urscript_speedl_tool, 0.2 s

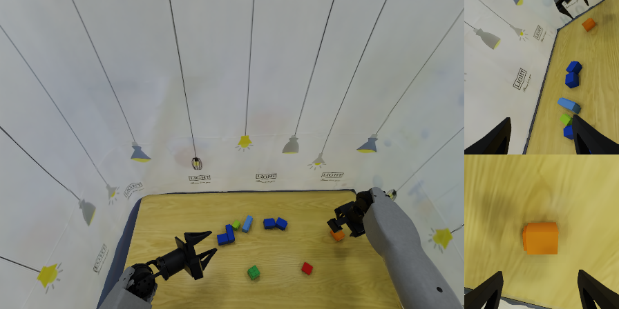R 438 839 350, 0 100 0, -37 0 93, 67. L -60 704 242, 81 22 54, 25 70 -67, 54. Base. Camera 931, 1 77 64, 100 -1 0

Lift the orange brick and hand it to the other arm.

speedl(in_tool([0.017, 0.003, 0.025, 0.01, 0.02, -0.04]), a=5) # right
rq_move(63) # right
speedl(in_tool([0.000, 0.000, 0.000, 0.00, 0.00, 0.00]), a=5) # left
rq_move(100) # left
set_base([0.000, 0.000, 0.00])
